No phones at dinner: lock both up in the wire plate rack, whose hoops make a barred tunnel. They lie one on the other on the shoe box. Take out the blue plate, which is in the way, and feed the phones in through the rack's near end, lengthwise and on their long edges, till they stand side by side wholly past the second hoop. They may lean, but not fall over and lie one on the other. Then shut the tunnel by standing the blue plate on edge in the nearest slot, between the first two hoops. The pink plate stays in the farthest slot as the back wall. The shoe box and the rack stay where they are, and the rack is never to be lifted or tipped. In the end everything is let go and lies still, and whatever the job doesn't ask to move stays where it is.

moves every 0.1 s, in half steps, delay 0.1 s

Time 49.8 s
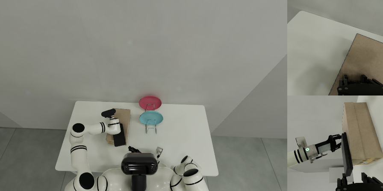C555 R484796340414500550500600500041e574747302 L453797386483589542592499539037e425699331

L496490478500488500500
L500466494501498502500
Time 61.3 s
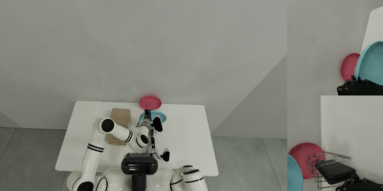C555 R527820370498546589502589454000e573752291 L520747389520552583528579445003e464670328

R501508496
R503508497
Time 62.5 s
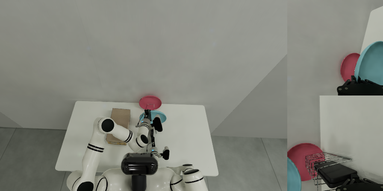C555 R527821373498547588501588453000e572751293 L520747389520552583528579445003e464670328

R500498537
R499498542
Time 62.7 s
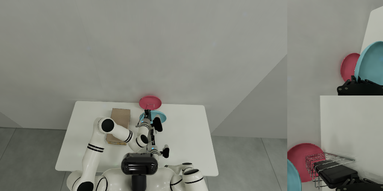C555 R527821376498547588501588453000e571751294 L520747389520552583528579445003e464670328

R497498542e489486536
R495498543e486486539
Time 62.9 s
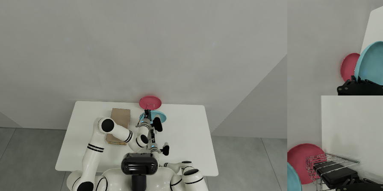C555 R528821381499547588501588453000e571750297 L520747389520552583528579445003e464670328

R493496543
R497496542
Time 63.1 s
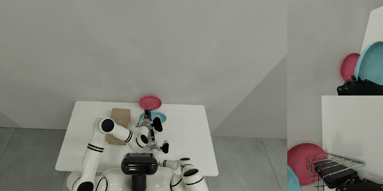C555 R527821385498547588501588453000e569749301 L520747389520552583528579445003e464670328

R494498533
R495498526
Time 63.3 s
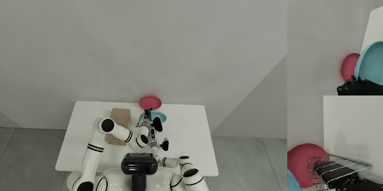C555 R528821389498547588502588453000e568748303 L520747389520552583528579445003e464670328

R495498518
R495498512
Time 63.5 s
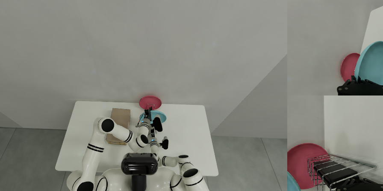C555 R528821391498547588502588453000e567747304 L520747389520552583528579445003e464670328

R496498499
R497498488e502496508
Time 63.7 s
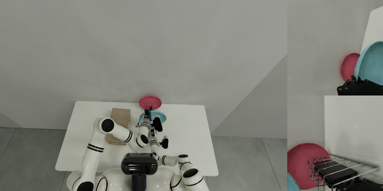C555 R527820392498547588502588453000e567747304 L520747389520552583528579445003e464670328

R500492463e516498500
R504482447
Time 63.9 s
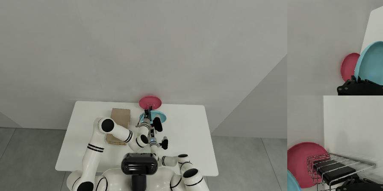C555 R526820389498547588501588453000e567747304 L520747389520552583528579445003e464670328

R512470428500498500500
R520460420500496500500
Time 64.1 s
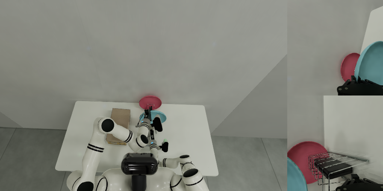C555 R526818383497547588501588453000e571747303 L520747389520552583528579445003e464670328

R540456425502486499540
R550456432504478499540
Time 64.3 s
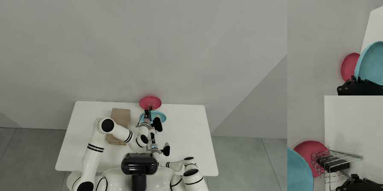C555 R526813374493547588502588453004e578746300 L520747389520552583528579445003e464670328

R554466456503482497540
R543478474503486497539
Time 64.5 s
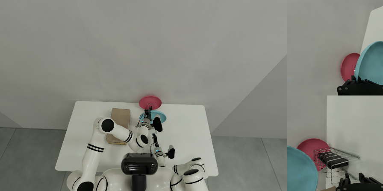C555 R531809368486546587506589454034e587744299 L520747389520552583528579445003e464670328

R522490488501492498527
R510498497501498498514
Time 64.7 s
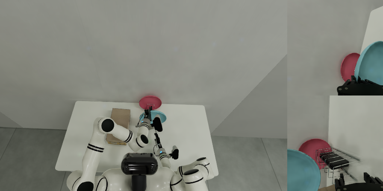C555 R534807366483546587508589455058e593741298 L520747389520552583528579445003e464670328

hold
hold
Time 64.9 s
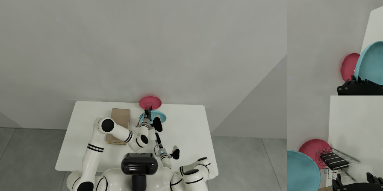C555 R535807366483545587509589455066e594740298 L520747389520552583528579445003e464670328

hold
hold
